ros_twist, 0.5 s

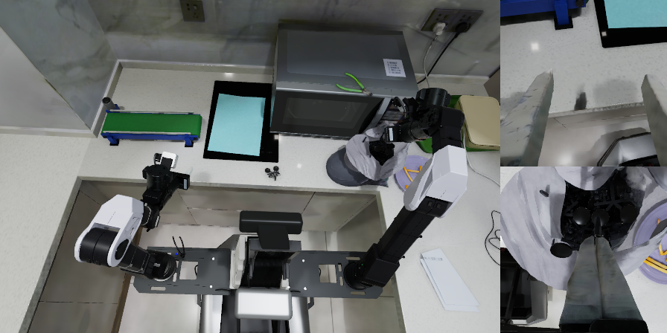R 398 -406 247, 43 -1 -90, 9 -99 5, 4. L 306 283 146, 85 -17 -51, -19 -98 0, 65. Camera -105 49 970, 46 0 -89, 3 -100 2

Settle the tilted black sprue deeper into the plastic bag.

right_twist: {linear: {x: 0.018, y: 0.007, z: -0.035}, angular: {x: -0.02, y: 0.16, z: -0.01}}
right_gripper: {position: 0.000}
left_twist: {linear: {x: 0.000, y: 0.000, z: 0.000}, angular: {x: 0.00, y: 0.00, z: 0.00}}
left_gripper: {position: 0.065}
